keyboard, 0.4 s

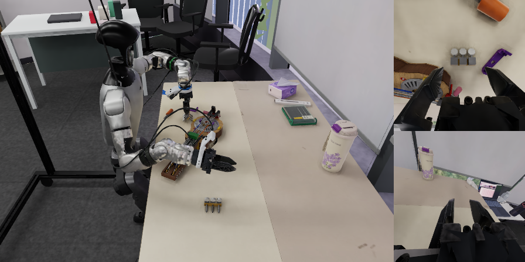R 110 600 642, 98 16 -14, -10 -24 -96, 29. L -46 707 1153, 6 100 0, -1 0 100, 80. Camera 768, 0 59 81, 100 0 0

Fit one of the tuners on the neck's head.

R> x1
